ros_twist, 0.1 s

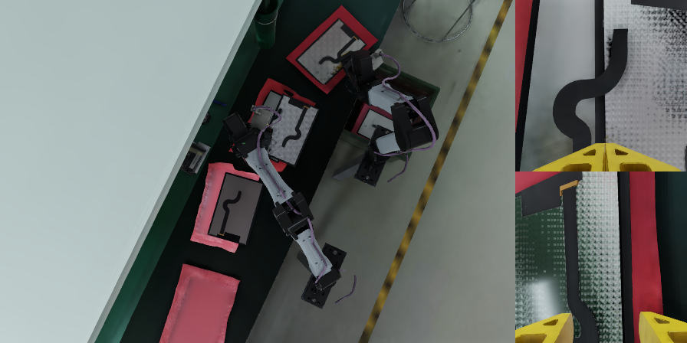R 224 -494 37, 36 -59 -72, -74 29 -61, 34. L 394 -147 62, -15 -60 -78, -98 -3 21, 0. Camera 291 136 1486, 4 -9 -99, -91 -42 0

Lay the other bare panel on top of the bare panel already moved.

right_twist: {linear: {x: 0.013, y: -0.004, z: 0.000}, angular: {x: -0.03, y: 0.00, z: 0.05}}
right_gripper: {position: 0.034}
left_twist: {linear: {x: 0.000, y: 0.000, z: 0.000}, angular: {x: 0.00, y: 0.00, z: 0.00}}
left_gripper: {position: 0.000}
